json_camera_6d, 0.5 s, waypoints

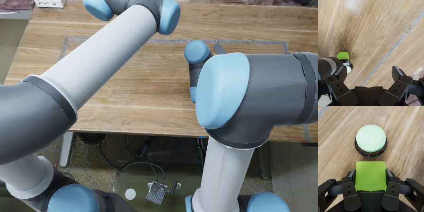R 243 -118 1024, 45 18 88, 47 79 -40, 51. L -1 -286 822, 31 28 91, -47 -79 40, 85. Camera 914, 0 -45 -89
{"right": {"position": [0.243, -0.118, 1.024], "rotation": [0.762, -0.589, -0.270, 0.468, 0.788, -0.399], "gripper": 0.051}, "left": {"position": [-0.001, -0.286, 0.822], "rotation": [-0.829, 0.548, 0.112, -0.466, -0.787, 0.405], "gripper": 0.085}}

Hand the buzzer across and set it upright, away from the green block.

{"right": {"position": [0.243, -0.124, 1.009], "rotation": [0.767, -0.588, -0.259, 0.468, 0.787, -0.401], "gripper": 0.085}, "left": {"position": [-0.001, -0.285, 0.822], "rotation": [-0.829, 0.549, 0.111, -0.466, -0.787, 0.405], "gripper": 0.085}}
